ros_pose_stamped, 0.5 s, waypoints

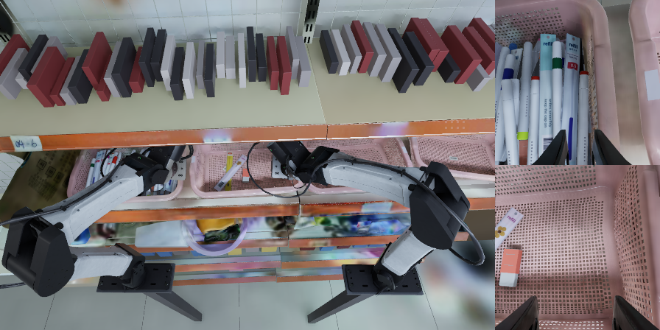R 309 -74 120, 59 17 -79, 7 -99 -16, 47. L 301 265 135, 63 14 -77, 3 -99 -15, 18. Camera -178 20 867, 55 1 -84, 1 -100 -1
right_pose: {position: {x: 0.3094, y: -0.0738, z: 0.1203}, orientation: {x: -0.946, y: -0.007, z: -0.314, w: 0.085}}
right_gripper: {position: 0.0468}
left_pose: {position: {x: 0.3005, y: 0.2653, z: 0.1347}, orientation: {x: -0.940, y: 0.010, z: -0.332, w: 0.077}}
left_gripper: {position: 0.0178}

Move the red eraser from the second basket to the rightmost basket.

right_pose: {position: {x: 0.3145, y: 0.0302, z: 0.0705}, orientation: {x: -0.973, y: 0.008, z: -0.229, w: -0.004}}
right_gripper: {position: 0.0463}
left_pose: {position: {x: 0.2921, y: 0.4064, z: 0.1037}, orientation: {x: -0.966, y: 0.045, z: -0.219, w: 0.128}}
left_gripper: {position: 0.0172}
